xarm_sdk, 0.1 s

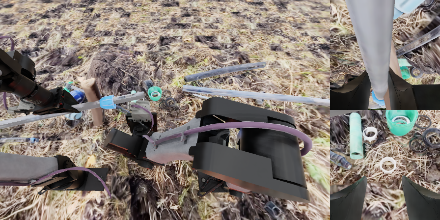R 226 39 305, 94 4 -34, 3 -100 -3, 53. L 239 297 363, 4 -20 -98, 99 16 0, 23. Camera -13 -53 818, 48 1 -88, 1 -100 -1
right.set_servo_cartesian([225.7, 38.7, 304.7, -175.5, -70.0, -2.3])
right.set_gripper_position(520)
left.set_servo_cartesian([238.6, 297.3, 362.9, 179.8, 11.6, 99.3])
left.set_gripper_position(224)

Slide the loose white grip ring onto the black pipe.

right.set_servo_cartesian([228.8, 31.6, 300.3, -182.7, -71.6, 2.6])
right.set_gripper_position(512)
left.set_servo_cartesian([235.6, 296.4, 362.0, 180.2, 12.0, 98.7])
left.set_gripper_position(113)
